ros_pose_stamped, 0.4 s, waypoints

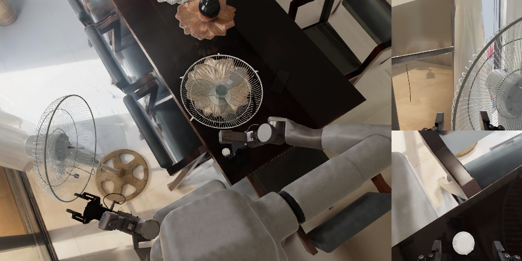R 267 -254 78, 25 43 -87, 87 -49 1, 65. L 310 330 287, 74 66 14, 66 -75 0, 45. Camera 90 2 1136, 28 -15 -95, -48 -88 0
right_pose: {position: {x: 0.2673, y: -0.2543, z: 0.0779}, orientation: {x: -0.835, y: -0.487, z: -0.224, w: 0.125}}
right_gripper: {position: 0.0650}
left_pose: {position: {x: 0.3099, y: 0.3302, z: 0.2873}, orientation: {x: -0.615, y: -0.232, z: -0.704, w: 0.268}}
left_gripper: {position: 0.0447}

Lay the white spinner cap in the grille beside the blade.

right_pose: {position: {x: 0.2682, y: -0.2566, z: 0.0181}, orientation: {x: -0.835, y: -0.487, z: -0.224, w: 0.125}}
right_gripper: {position: 0.0562}
left_pose: {position: {x: 0.3099, y: 0.3301, z: 0.2872}, orientation: {x: -0.616, y: -0.233, z: -0.704, w: 0.267}}
left_gripper: {position: 0.0453}
